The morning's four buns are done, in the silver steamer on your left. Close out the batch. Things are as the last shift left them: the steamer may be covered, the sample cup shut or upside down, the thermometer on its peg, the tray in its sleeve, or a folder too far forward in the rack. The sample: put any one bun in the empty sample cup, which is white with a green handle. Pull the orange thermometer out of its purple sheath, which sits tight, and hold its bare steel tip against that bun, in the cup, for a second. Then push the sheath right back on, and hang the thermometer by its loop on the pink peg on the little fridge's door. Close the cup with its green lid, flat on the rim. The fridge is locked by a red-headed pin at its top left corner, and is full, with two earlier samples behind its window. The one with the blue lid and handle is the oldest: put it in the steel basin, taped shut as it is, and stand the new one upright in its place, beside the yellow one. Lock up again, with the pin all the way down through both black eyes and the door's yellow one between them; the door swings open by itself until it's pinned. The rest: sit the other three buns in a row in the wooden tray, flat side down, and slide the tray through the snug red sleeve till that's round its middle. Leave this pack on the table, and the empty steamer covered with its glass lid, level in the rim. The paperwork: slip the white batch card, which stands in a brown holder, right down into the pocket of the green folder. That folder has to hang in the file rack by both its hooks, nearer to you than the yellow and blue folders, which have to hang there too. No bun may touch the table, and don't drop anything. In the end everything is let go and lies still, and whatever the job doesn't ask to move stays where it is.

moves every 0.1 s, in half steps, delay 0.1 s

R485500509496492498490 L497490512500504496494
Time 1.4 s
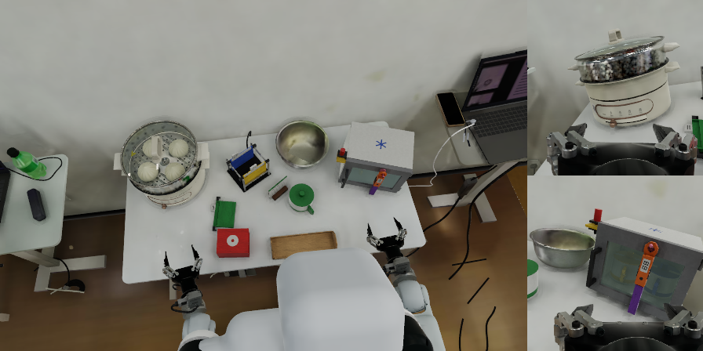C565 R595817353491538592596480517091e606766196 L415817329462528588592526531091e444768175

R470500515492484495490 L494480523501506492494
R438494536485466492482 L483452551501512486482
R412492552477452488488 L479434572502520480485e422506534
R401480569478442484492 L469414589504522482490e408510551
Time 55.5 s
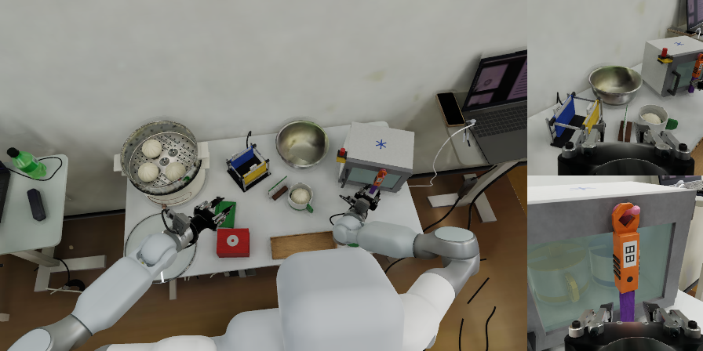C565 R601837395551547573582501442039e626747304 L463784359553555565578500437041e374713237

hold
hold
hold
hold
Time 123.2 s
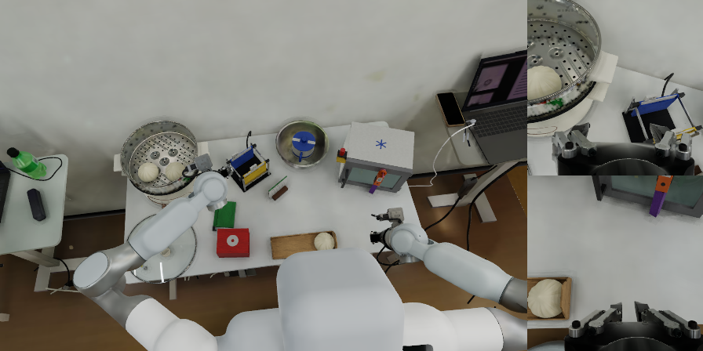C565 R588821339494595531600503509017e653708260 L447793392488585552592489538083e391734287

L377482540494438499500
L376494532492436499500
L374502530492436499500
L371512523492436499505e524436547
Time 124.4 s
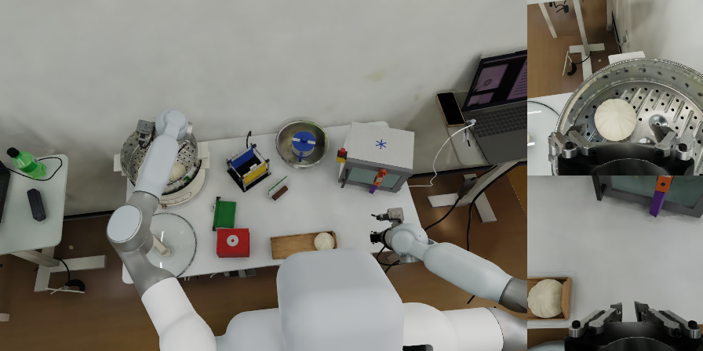C565 R588821339494595531600503509017e653708260 L386796404455589503507500600088e411720311

hold
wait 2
L496516500
L490532499
L482554496
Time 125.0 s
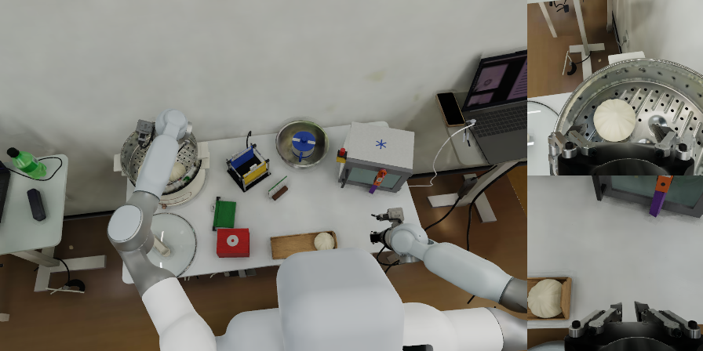C565 R588821339494595531600503509017e653708260 L386797404455589504507500600088e411721311

L478568498
L474570497
L470564497
L474548495
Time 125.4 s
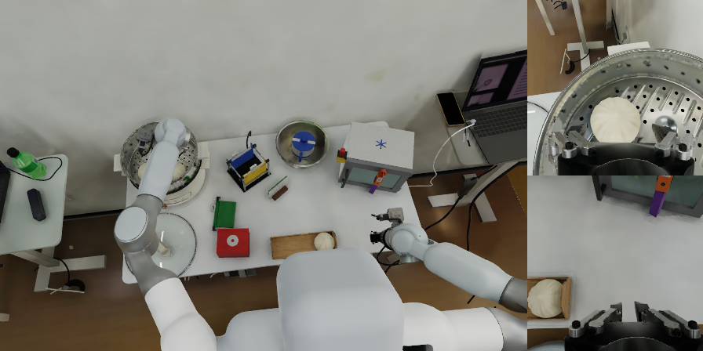C565 R588821339494595531600503509017e653708260 L382809404455589504508500600088e413726311

L480536496
L490518499
L496508500
L498504500500500500467
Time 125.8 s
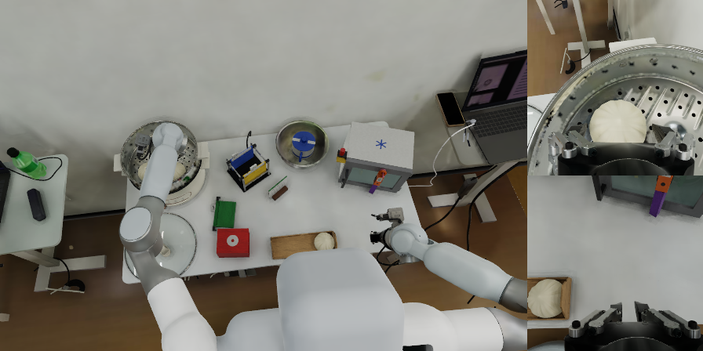C565 R588821339494595531600503509017e653708260 L378815404455589503507500600088e415729312

L500504500500500500467
L500504500500500500477
L500502500500500500489
L500502500500500500489
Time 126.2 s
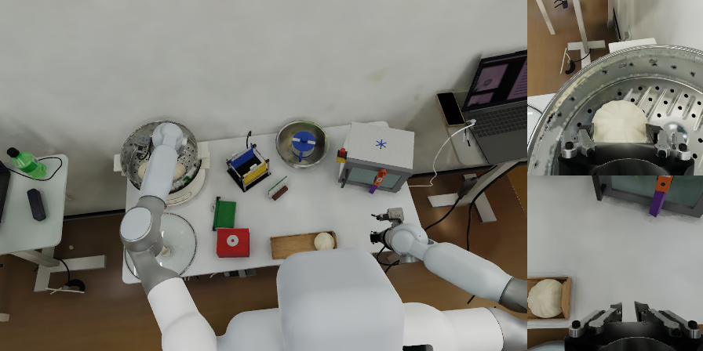C565 R588821339494595531600503508017e653708260 L378815404455589503507500600068e415728312

L500502500500500500488
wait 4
L502484498
L504466498
L506436501
L506414503
L514404505502504498490
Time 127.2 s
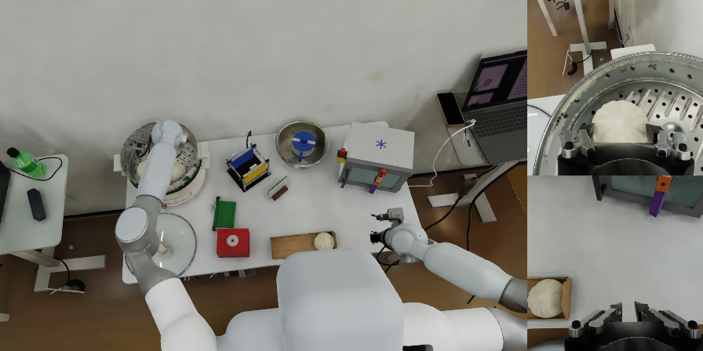C565 R588821339494595531600503508017e653708260 L379808403455589502507501600068e412725311

L523404506502508498490
L561424510502530500490
L597444514502550500490
L621462512500562500490
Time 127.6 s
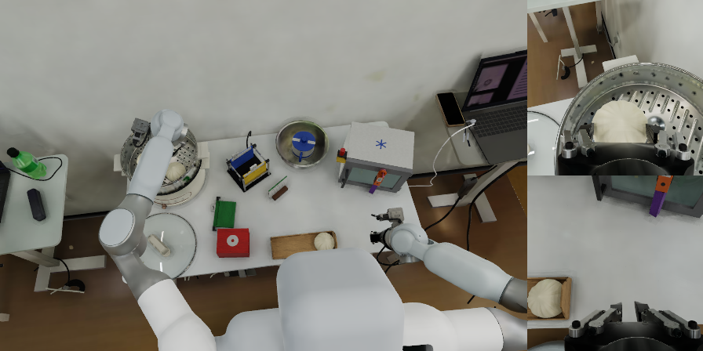C565 R588821339494595531600503508017e653708260 L388792404456589509521500598068e406718307

L625468512502566500490
L626474508502566500490
L624476504502564500490
L623484496502564500490
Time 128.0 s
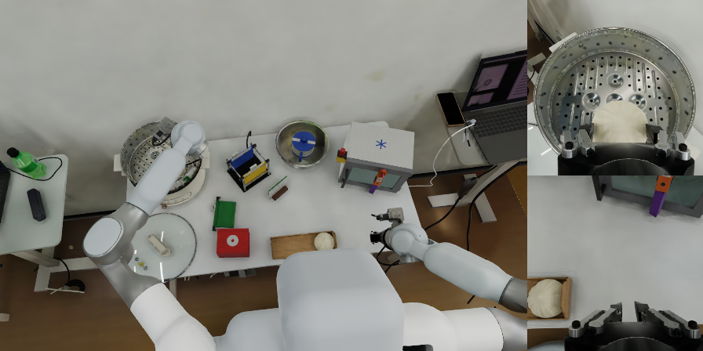C565 R588821339494595531600503508017e653708260 L413787406465590528563500578068e400716302

L622490486502564500490
L619500472502562502490
L618506464502562502490
L615516453500560500490
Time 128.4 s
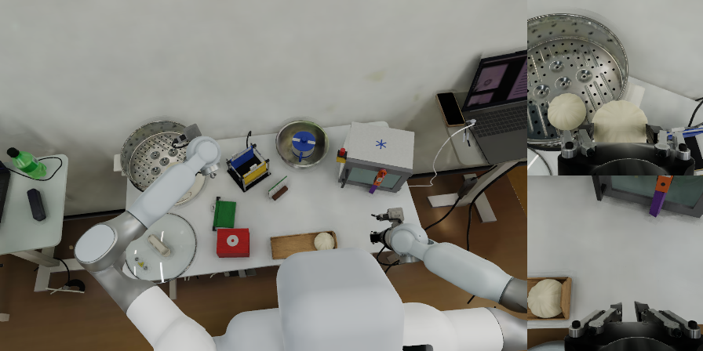C565 R588821339494595531600503508017e653708260 L438787403481589541591500542068e396716298

L610522449500556500490
L606524444500552500490
L606526442500550500490
L604528440500548500490
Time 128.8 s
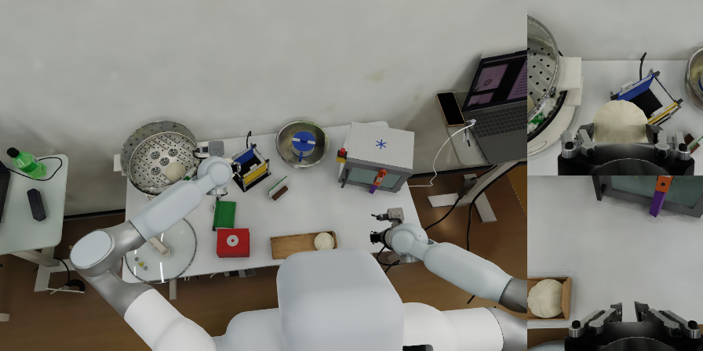C565 R588821339494595531600503508017e653708260 L462792393500589545600499502068e394717295

L603532438500546500490
L601534436500542500490e509492511
L603534432500540500490e516486520
L593536431502536502490
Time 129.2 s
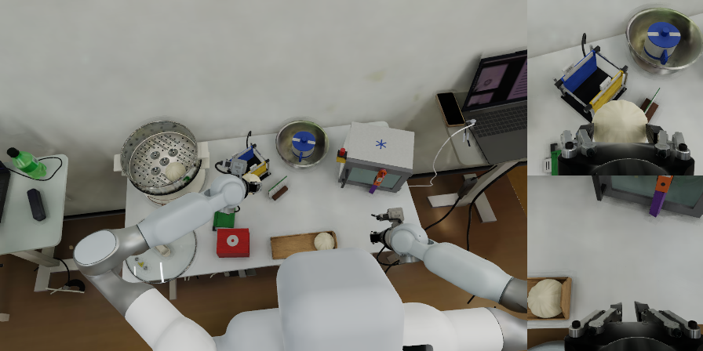C565 R588821339494595531600503508017e653708260 L483799380514589543595499470068e395718296

L590540427502534502490
L583550418500530500490
L577554413500526500490e520504520
L566560406500522500490e522504522
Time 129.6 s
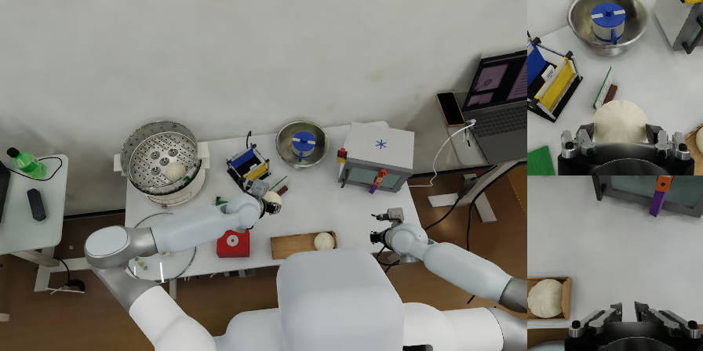C565 R588821339494595531600503508017e653708260 L500808365523589539586500450068e398720300

L558560403500522500490
L554562403498520500490
L556562403498518500490
L553560407500516500490
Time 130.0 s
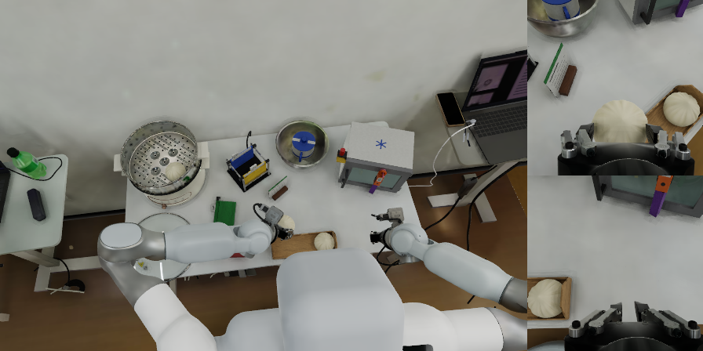C565 R588821339494595531600503508017e653708260 L512821347529589536578500438068e403725303

L551560407500516500490
L537544429498512500490
L525528454498508500490
L511508487
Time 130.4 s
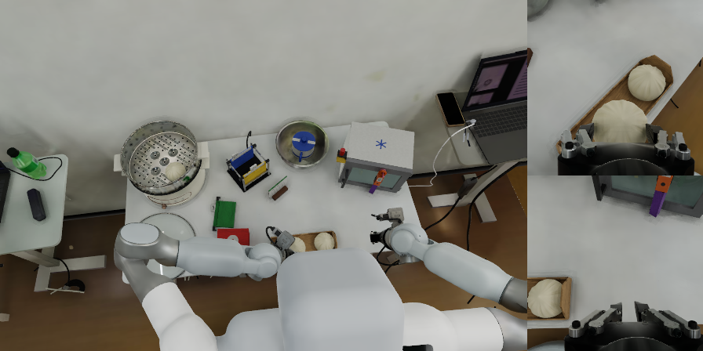C565 R588821339494595531600503508017e653708260 L521831331532589532572499430068e408733306

L504502496
L500496504
L500496504
L500496504
L500496504
L500498502
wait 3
L511508513
L522516526
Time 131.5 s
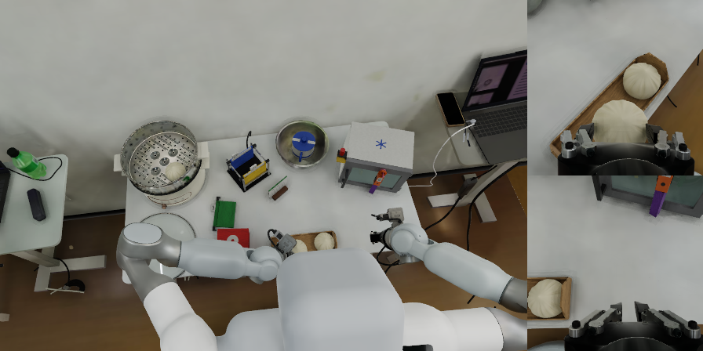C565 R588821339494595531600503508017e653708260 L522832330532589532571499430068e410734307

L538534542
L545548551500498500490
L532558539
L516562524
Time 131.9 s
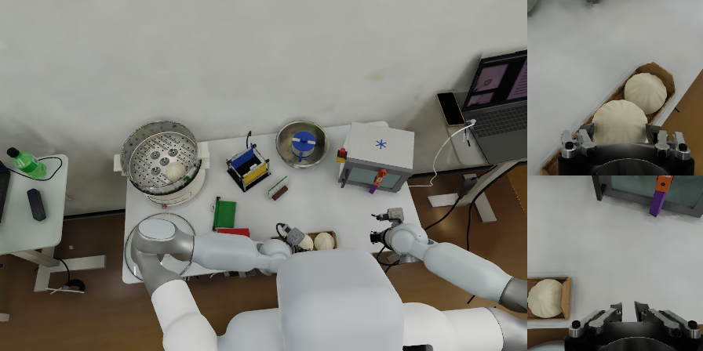C565 R588821339494595531600503508017e653708260 L529839338533589533571500430068e417738310

L505556509
L502548502
L502526500
L500512498
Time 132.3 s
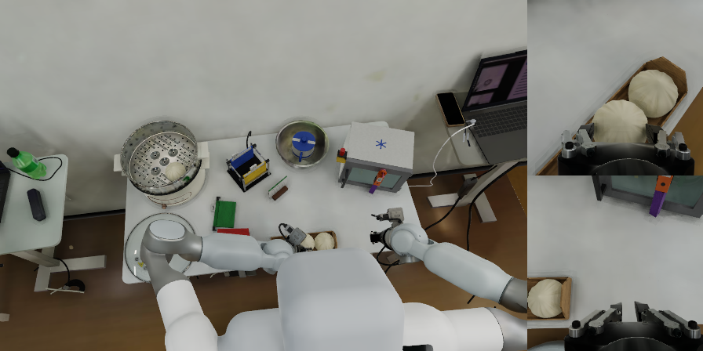C565 R588821339494595531600503508017e653708260 L531849340532589533572500430068e421743311

L502504500500500500517
L502502500500500500517
L502502500500500500513
hold
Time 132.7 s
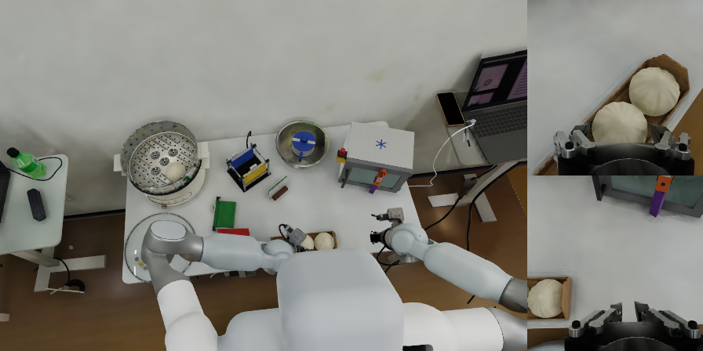C565 R588821339494595531600503508017e653708260 L531849340532589533572500430081e422743311

hold
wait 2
L500484500
L500468500
L498438504500498500500
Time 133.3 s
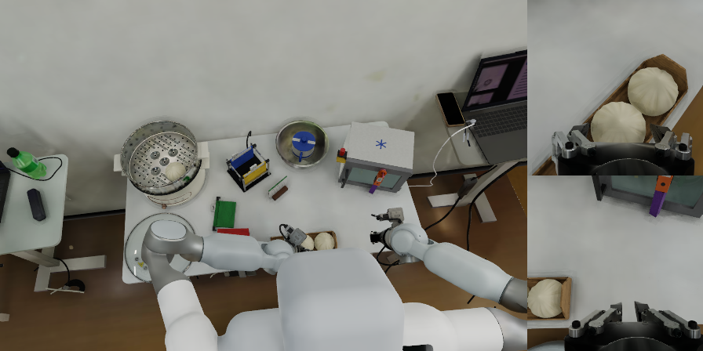C565 R588821339494595531600503508017e653708260 L531848340532589533572500430083e422742311

L493418507500496500500
L472414535498480498500
L448422559494464499500
L434428576494456499500
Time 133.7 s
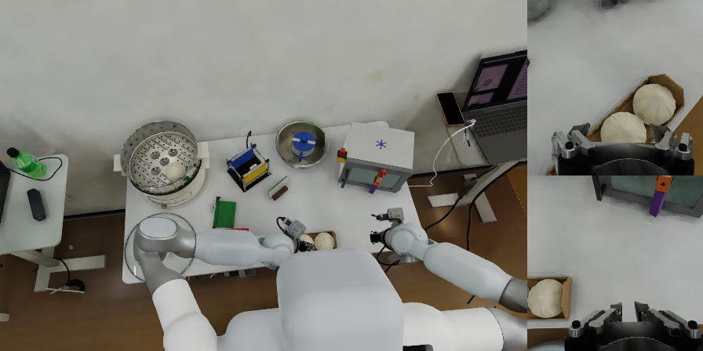C565 R588821339494595531600503508017e653708260 L527834343528590533579498438083e417736311

L434428580494454499500
L428432579494454499500
L425432583494454499500e477486488
L416440580494452499500e477490486
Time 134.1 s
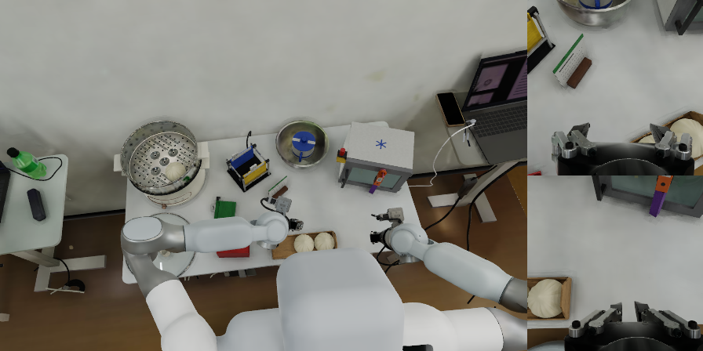C565 R588821339494595531600503508017e653708260 L513821358517592535594495467083e412731309

L414444576494452499500
L405448569494454499500
L401448569494456499500
L395454566494456501500
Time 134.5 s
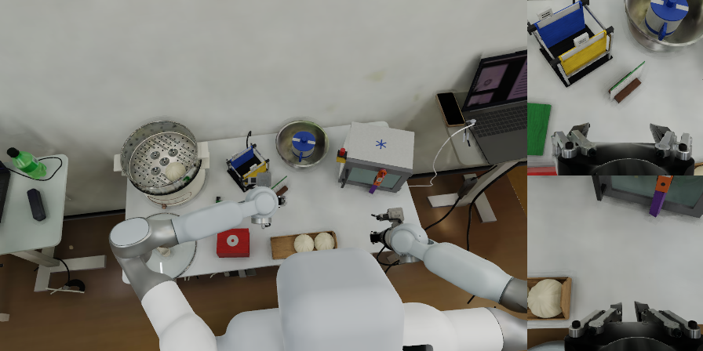C565 R588821339494595531600503508017e653708260 L495811371506594533600494500083e408728307

L395456564494458501500
L394460560494460499500
L390460559496462500500
L388462555496464502500
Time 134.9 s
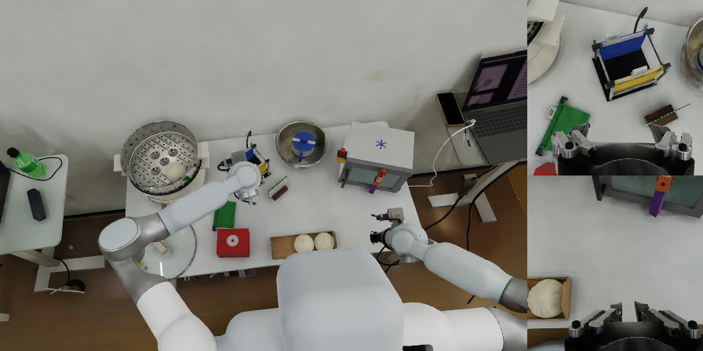C565 R588821339494595531600503508017e653708260 L475803383497596528596495529083e405723305

L388462555496466502500
L386466551496468500500
L383468547496468500500
L379476540496472502500
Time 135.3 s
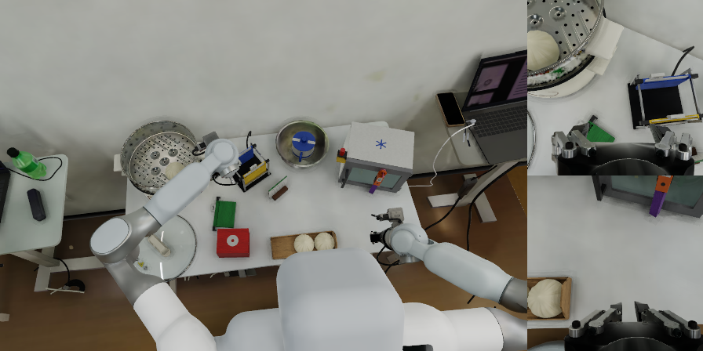C565 R588821339494595531600503508017e653708260 L454796393490597523586497550083e402720304

L378480534496474500500
L373490526496476500500
L371494521496480500500
L380498516496482500506
